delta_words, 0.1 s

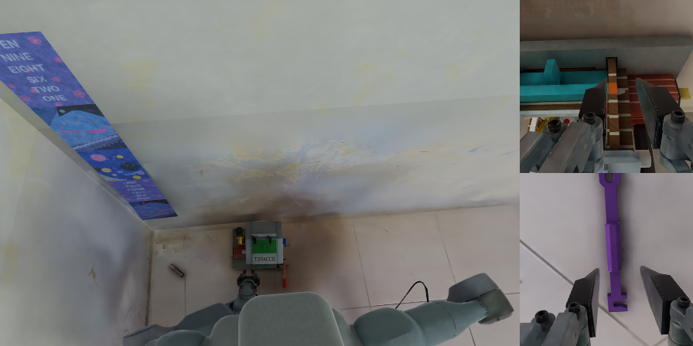R 427 1532 -44, -1 100 0, -80 -1 60, 35. L -57 1496 216, -1 84 55, -100 0 -2, 22. Camera 1572, -1 91 41, 100 1 0

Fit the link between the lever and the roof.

R right 2 down 11 near 1 tipaway 0 open 1 L right 0 tipaway 0 open 1
